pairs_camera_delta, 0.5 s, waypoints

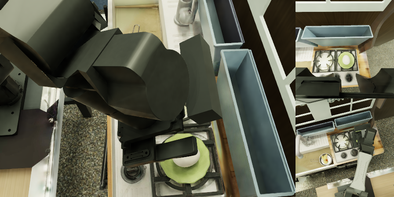R 14 59 409, 59 38 72, 3 88 -48, 74. Camera 524, -1 -46 -89

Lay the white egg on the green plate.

position x=-25 y=-4 z=+9 rotation rx=+2.2 ry=-2.4 rz=+3.2 grip=-1
